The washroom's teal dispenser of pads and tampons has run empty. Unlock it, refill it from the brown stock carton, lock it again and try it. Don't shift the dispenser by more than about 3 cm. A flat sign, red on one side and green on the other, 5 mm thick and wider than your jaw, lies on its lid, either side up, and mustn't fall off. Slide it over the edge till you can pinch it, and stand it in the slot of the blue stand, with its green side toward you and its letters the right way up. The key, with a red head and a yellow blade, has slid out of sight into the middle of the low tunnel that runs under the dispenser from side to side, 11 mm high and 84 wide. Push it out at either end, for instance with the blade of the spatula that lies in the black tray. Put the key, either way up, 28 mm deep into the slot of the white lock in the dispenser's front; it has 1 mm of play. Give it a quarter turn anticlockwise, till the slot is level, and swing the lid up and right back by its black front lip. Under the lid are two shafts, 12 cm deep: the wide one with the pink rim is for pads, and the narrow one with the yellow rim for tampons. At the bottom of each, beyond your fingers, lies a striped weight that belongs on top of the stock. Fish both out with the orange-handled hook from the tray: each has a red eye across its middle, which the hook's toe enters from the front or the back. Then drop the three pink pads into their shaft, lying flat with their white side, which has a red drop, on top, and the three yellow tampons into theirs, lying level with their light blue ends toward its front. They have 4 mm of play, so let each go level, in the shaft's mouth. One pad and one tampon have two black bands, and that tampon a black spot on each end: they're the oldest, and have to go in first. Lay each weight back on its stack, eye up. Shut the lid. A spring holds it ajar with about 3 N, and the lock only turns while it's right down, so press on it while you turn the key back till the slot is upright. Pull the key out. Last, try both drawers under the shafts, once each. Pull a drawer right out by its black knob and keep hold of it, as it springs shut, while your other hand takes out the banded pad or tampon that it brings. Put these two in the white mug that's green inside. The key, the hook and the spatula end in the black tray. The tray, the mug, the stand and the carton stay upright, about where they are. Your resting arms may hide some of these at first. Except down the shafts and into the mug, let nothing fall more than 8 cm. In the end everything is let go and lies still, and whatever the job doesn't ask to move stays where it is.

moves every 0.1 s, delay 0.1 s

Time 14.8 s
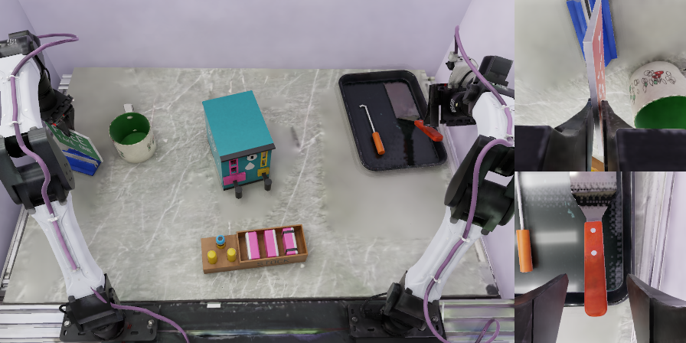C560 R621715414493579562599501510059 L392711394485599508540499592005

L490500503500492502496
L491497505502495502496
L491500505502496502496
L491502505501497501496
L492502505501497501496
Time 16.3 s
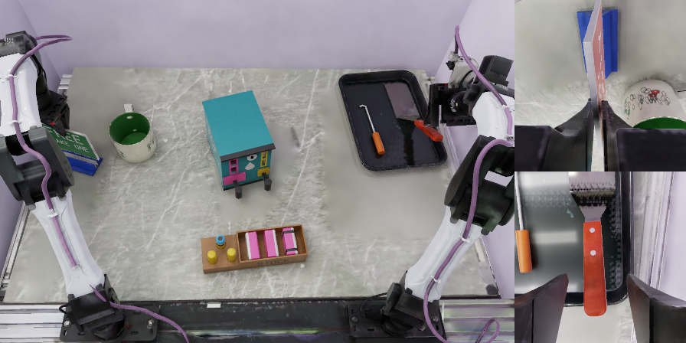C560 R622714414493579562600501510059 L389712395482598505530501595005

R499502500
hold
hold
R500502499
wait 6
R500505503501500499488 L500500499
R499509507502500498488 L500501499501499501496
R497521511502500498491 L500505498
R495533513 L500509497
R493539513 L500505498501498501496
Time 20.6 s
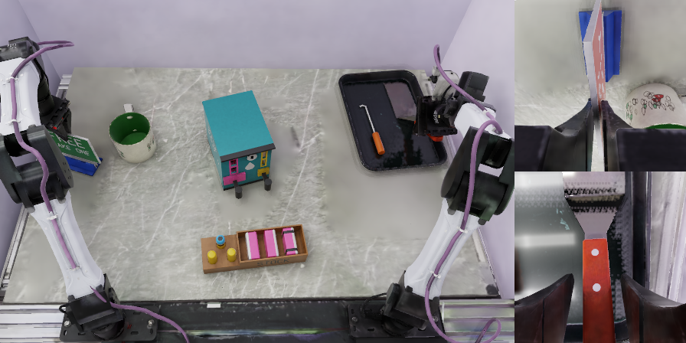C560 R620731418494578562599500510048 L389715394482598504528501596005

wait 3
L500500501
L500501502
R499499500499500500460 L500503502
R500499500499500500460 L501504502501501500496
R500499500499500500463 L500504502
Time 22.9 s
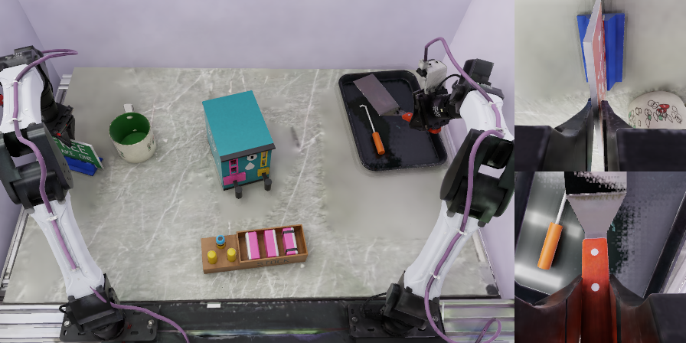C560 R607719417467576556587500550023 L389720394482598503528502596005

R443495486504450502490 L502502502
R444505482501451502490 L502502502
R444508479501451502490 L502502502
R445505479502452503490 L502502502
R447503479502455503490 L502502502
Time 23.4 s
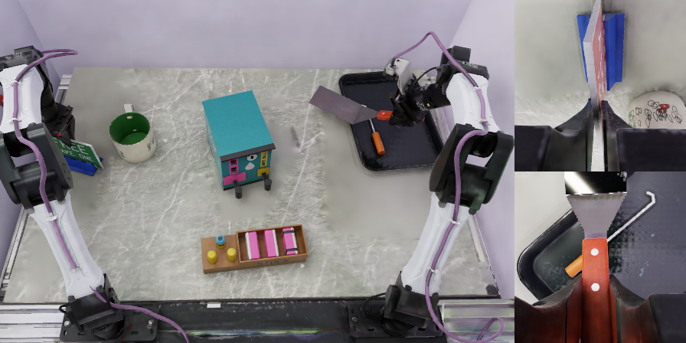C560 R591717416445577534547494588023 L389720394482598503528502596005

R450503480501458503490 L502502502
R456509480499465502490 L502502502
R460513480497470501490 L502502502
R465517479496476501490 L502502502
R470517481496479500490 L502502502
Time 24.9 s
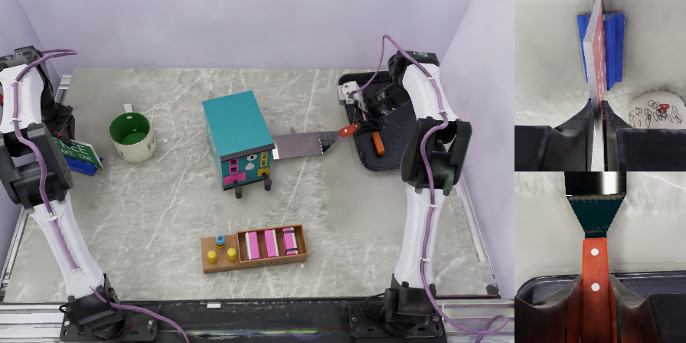C560 R570726412439579499487492599023 L389720394482598504528502596005

R496499494 L502502502
R496499495 L502502502
R497498497 L502502502
R497498498 L502502502
R498496500 L502502502
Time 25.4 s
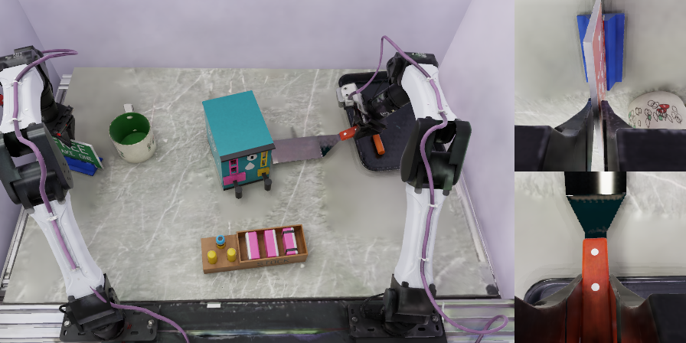C560 R569727410439579496486495599023 L389720394482598504528502596005

R498496501 L502502502
R498496502 L502502502
R499496502 L502502502
R500496502 L502502502
R500497502 L502502502
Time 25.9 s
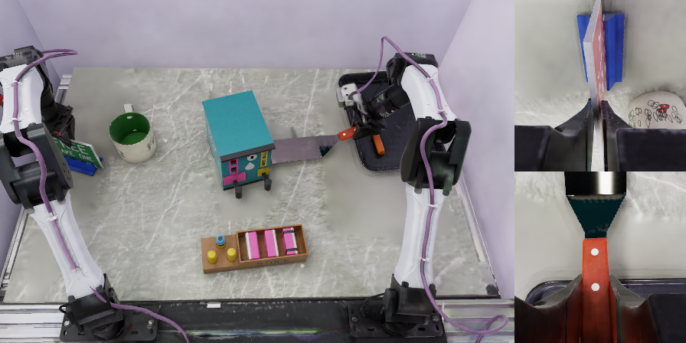C560 R568727409438578495486495599023 L389720394482598504528502596005

R500497502 L502502502
R500497502 L502502502
R500497502 L502502502
R501497502 L502502502
R501497502 L502502502
R500497502 L502502502
R500497502 L502502502
R500499502501500498490 L502502502501501500531
R500501503502500497490 L502502502501501500531
R498504501502500495490 L502502502501501500527
R497507499502500493490 L502499501
R497510495500501492490 L503490499500501499500
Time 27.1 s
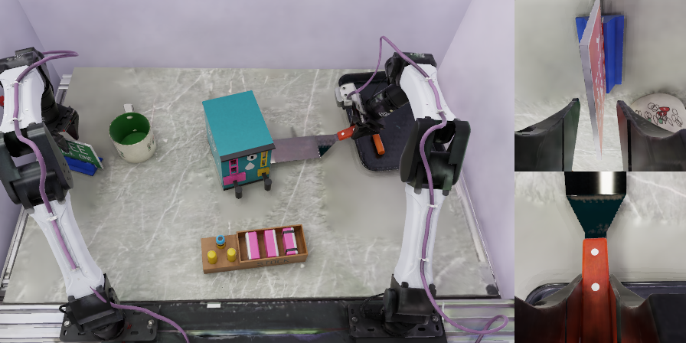C560 R567726409438578496486494599023 L389722394482598504528501596035

R498512495499501492490 L504482497
R502511496498501493490 L508469497501504500500
R506510499499502494490 L511457498503506501500
R508509500499502494490 L527455493508518503511
R508509499499502495490 L543452488514529505511
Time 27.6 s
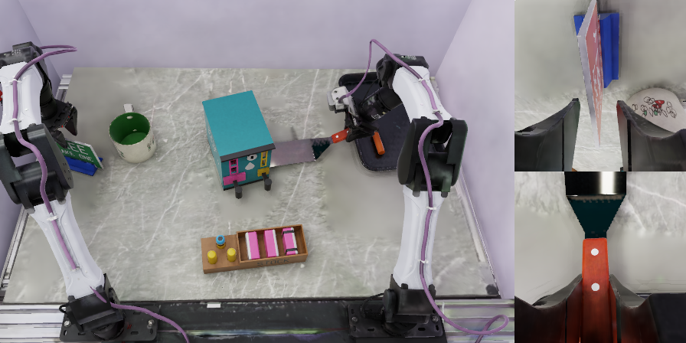C560 R564727408440580495485495599023 L390717395482598506530500595036

R504507499499502495490 L563456477517541507508
R501507499499502495490 L571457477522548508500
R493506498500501496490 L574470484525551509500
R487504497500501497490 L573483489525552509500
R483503495500501497490 L573496498525551510500
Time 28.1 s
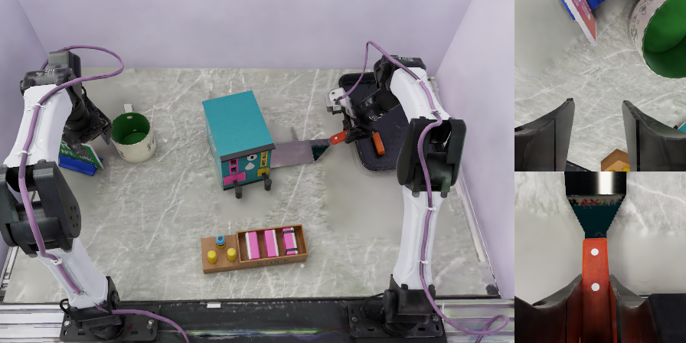C560 R562728407441581495486496599023 L416707381485595529572491569045

R482503496500501497490 L573502504527551510500
R482504496501501496490 L576508511530550510500
R483505497501501496490 L577510516532549509500
R482506498500500495490 L578515521533547508500
R482506499500499495490 L578518525534546507500
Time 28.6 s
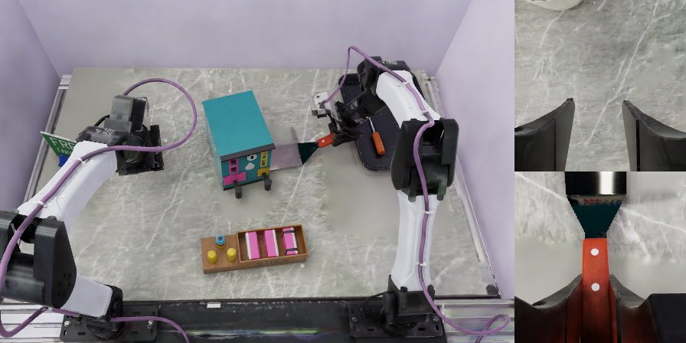C560 R554728405442581495484495599023 L445716374503584554599490510045

R480507501500497495490 L565520521528538505500
R480507502500497495490 L553520517523531504500
R479507503500497495490 L533510516516520502500
R479509502499497495490 L519504512510512501500
R479512502499498495490 L511494512508506500500
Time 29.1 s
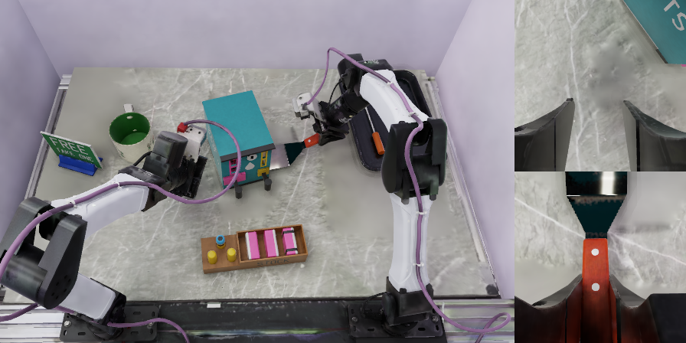C560 R545727404445583494480494598023 L464729374522574564595500468045

R474515501499497496490 L509492511506504499500
R468517500500496497490 L508494508504503499500
R465519500500495498490 L506495507504502499500
R462519498499495499490 L506495506503502499500
R458518496499495500490 L506495506503502499500
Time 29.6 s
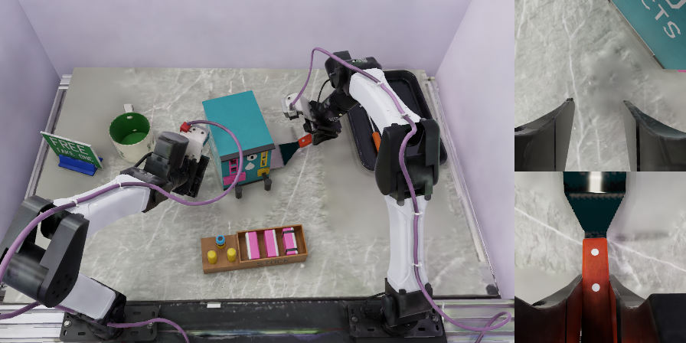C560 R540726404450586494480495598023 L465728375523572566594501465045

R463517496499495501490 L505497505503502499500
R469515497499495502490 L504497505
R476514498498496503490 L503497504
R477514498498496504490 L502498502
R479514498498496504490
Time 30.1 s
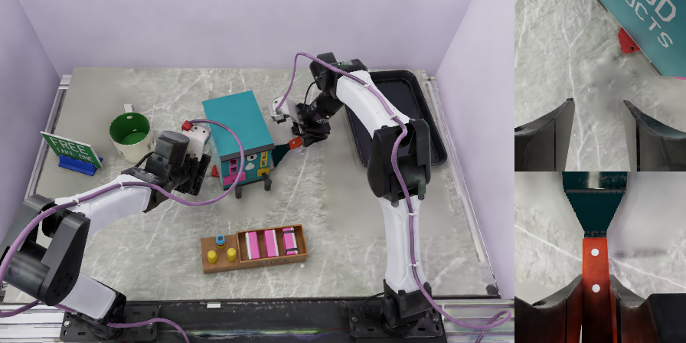C560 R535727403453588494479495598023 L466727377525570567593502464045

R480513498498496504490
R480514498498496504490
R480514498498496504490
R483513499498496504490
R494510500498498502490
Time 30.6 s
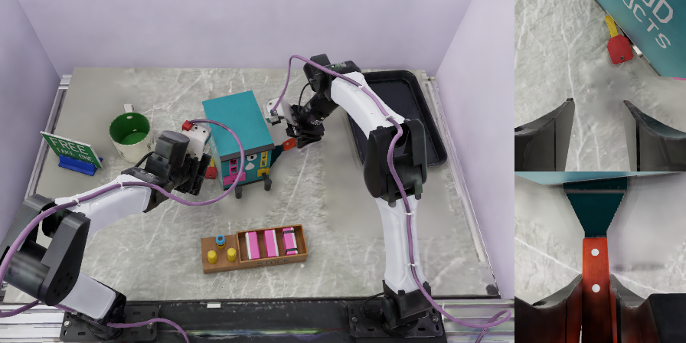C560 R530729402451587492476495597023 L467727377525570567593501464045

R504506501
R505502501
R506500501
R506499501
R506500501
R505500500
R504500499
R504500500
R504500499
R503500500
R503500500
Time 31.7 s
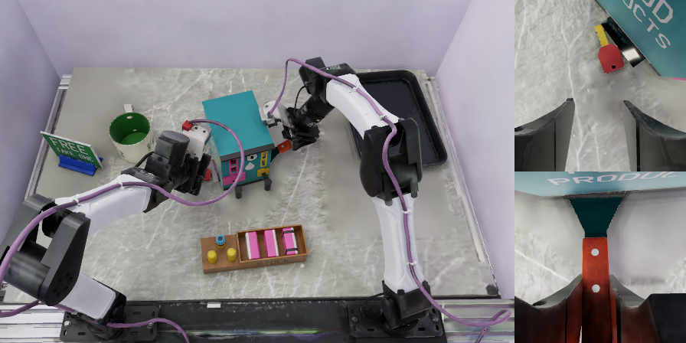C560 R528731402449585490474496597023 L467727377525570567593501464045

R502500500
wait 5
R510499504500501500490 L503492517512494497500
R519498507500501502490 L507485534524489494500
R534497510500502502490 L513491540535483489500
R543498512500503502490 L515501537541479484500
R546498510500504502490 L511519519530483487500
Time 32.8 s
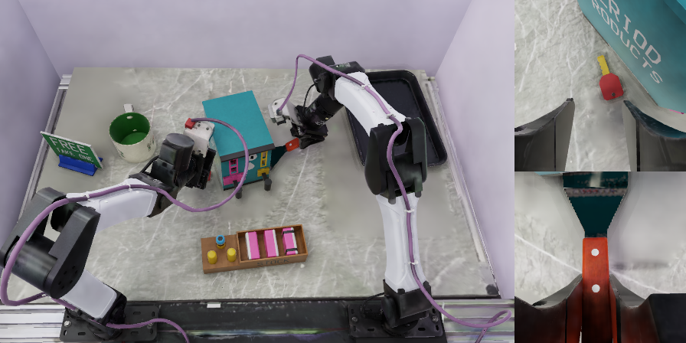C560 R536731404449585491477497597023 L470727384524556580595504469045

R543499508501505502490 L507524508519487490500
R541499503501504503490 L502504507515490491500
R541499499501504503490 L498498502509493495500
R544497501501503502490 L495499498504496498500
R548494505 L494501496502497499500
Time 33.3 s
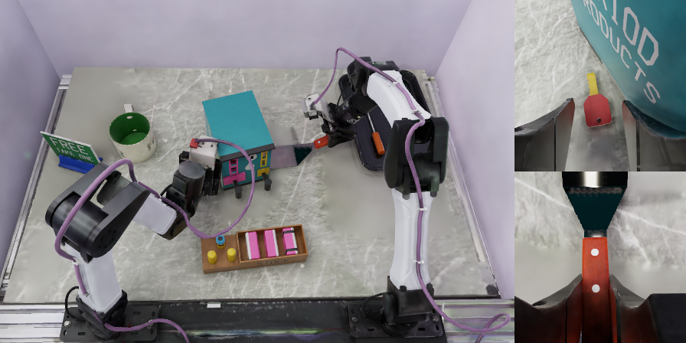C560 R554732406446584493485498599023 L474735387519538591598501479045

R545493508503500499490 L493503496501497499500
R539494510503499498490 L493503496500497499500
R523497506501500500490 L494503497
R511499499498502501490 L496501499
R507491496497506503490 L498500500
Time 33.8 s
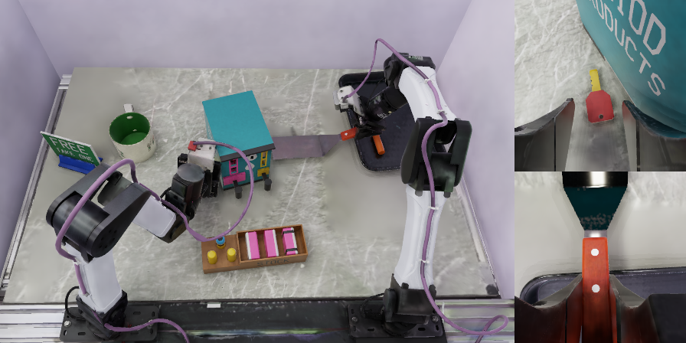C560 R571729411445584500490494599023 L473735386517537591598501481045

R507480498497510505490
R512471502498516506490
R516463506500521507490
R523465510502528506490
R527465513503534504490
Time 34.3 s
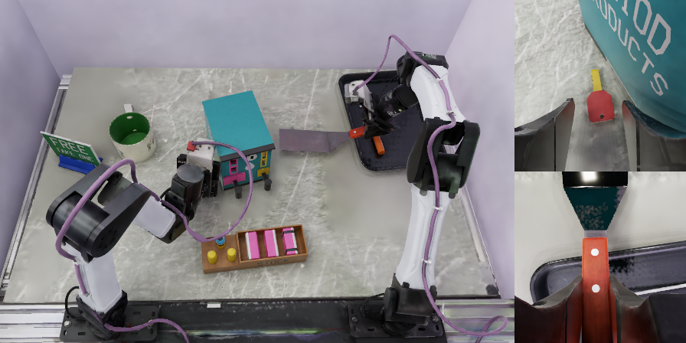C560 R577726410443582503504499600023 L473735386517536592598500482045

R531466514504540503490
R535471515504544502490
R539478516503546502490
R542482518503547501490
R545486520504548499490
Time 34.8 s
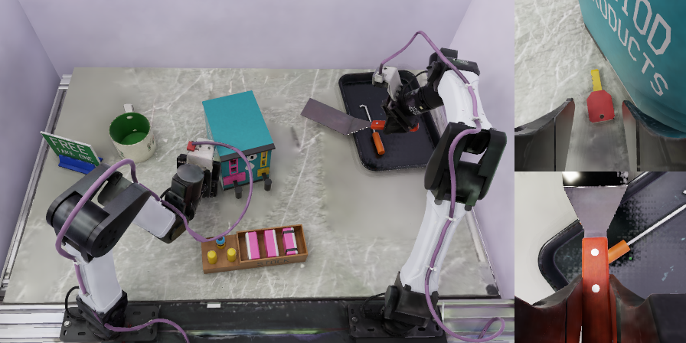C560 R590720411448582526548503587023 L473735386517536592598500482045

R547487519505549498490
R548488518507550497490
R550486519508550496490
R550487518508549495490
R549488518508547495490
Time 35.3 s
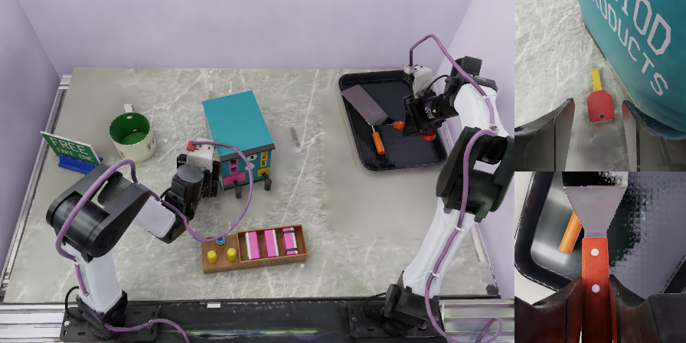C560 R605722411468584544587507549023 L473735386517536592598500482045

R539491516506538495490
R530493516504529495490
R517491517505518495490
R509491519505510495490
R506491520507506495490
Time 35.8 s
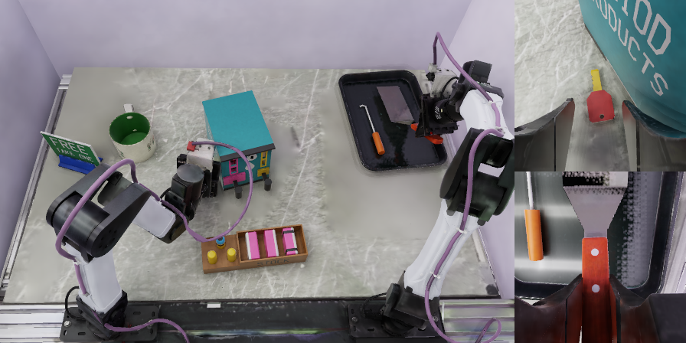C560 R614725411486587548599507515023 L473735386517536592598500482045

R508490520507504495490
R507493518507503495490
R507493518506503495490
R507493517506503495490
R507493517506503495490
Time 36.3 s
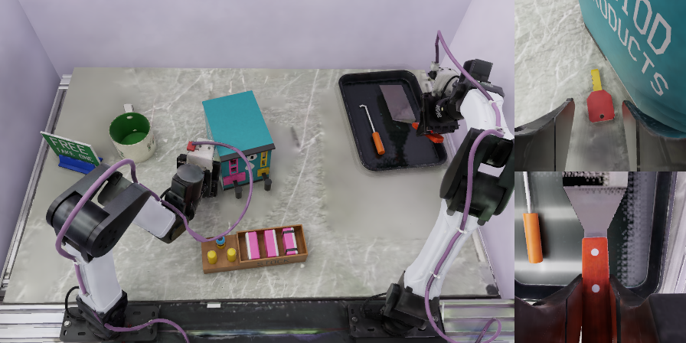C560 R615724411488587549599507513023 L473735386517537592598500482045

R505494516506502495490
R504495514506501496490
R503496512505500497490
R502497507503500498490
R502499503
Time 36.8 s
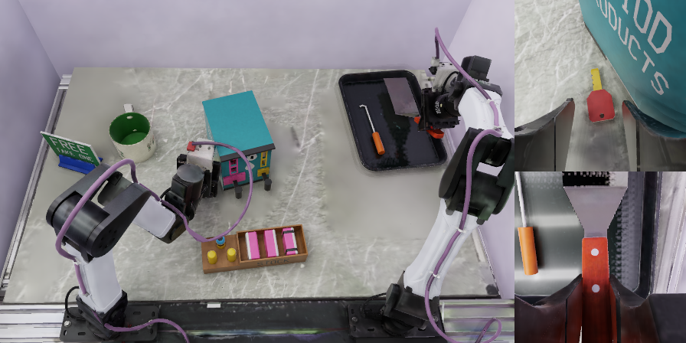C560 R616722415492585553599502511023 L473735386517537591598500482045

hold
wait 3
R501503501500500501490 L500501503501500500500
R503506502501500501490 L501502506502501499500
R504514503 L501509508
R505520503501500502490 L502511510
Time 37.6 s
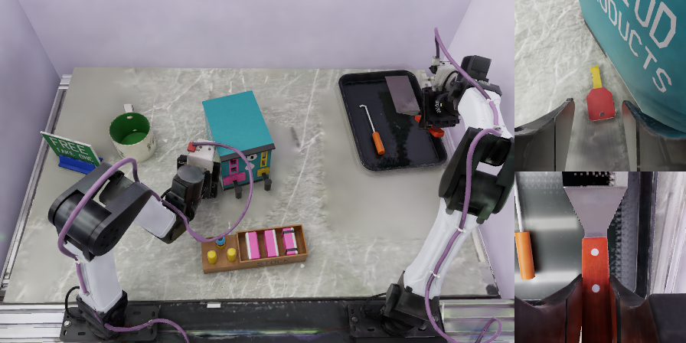C560 R617723416493584554599501511023 L473737386517538591598501482045

R504523501 L502509510503500500500
R502525497498499503490 L502504510504500499500
R499522493497499503490 L500503506
R498517492497499503490 L499504504
R498512491498499503490 L499504502
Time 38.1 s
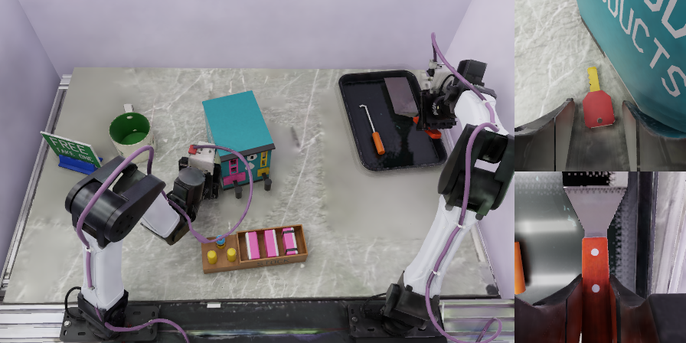C560 R618728419494584554599501511023 L473741388517535592598500482045

R498509492498499503490 L499504501
R498509492498499503490 L498504501
R498509491498499503490 L498504501
R498509491498499503490 L499504501498500502460
R499508492498499502490 L499504500498500502460
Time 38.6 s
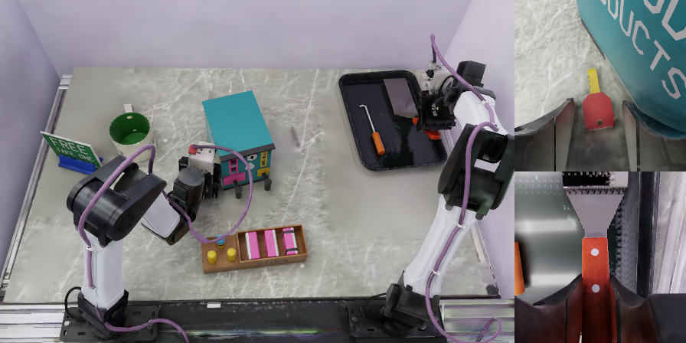C560 R618729418493584554599501511023 L473741388517535592598500482040

R500504494 L499504499498500502466
R500501497 L500504498498501502472
R500501497 L500504498498501502472
R499500497 L500504498498501502472
R499500497 L500503498
